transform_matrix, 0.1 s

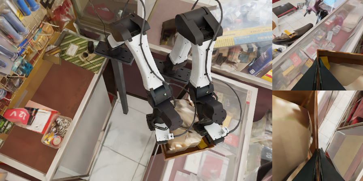R 309 194 195, 33 17 -93, 49 -87 2, 4. L 275 406 214, 54 51 -66, 67 -74 -3, 3. Camera 494 158 1049, -36 -14 -92, -36 93 0
right matrix: 0.805 0.492 0.332 0.309 0.461 -0.870 0.171 0.194 0.373 0.015 -0.928 0.195; gripper: 0.004
left matrix: 0.510 0.668 0.542 0.275 0.427 -0.743 0.515 0.406 0.747 -0.031 -0.664 0.214; gripper: 0.003

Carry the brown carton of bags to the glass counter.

right matrix: 0.674 0.688 0.269 0.300 0.645 -0.725 0.241 0.260 0.361 0.011 -0.932 0.193; gripper: 0.000
left matrix: 0.388 0.823 0.414 0.221 0.577 -0.567 0.588 0.455 0.719 0.011 -0.695 0.201; gripper: 0.000
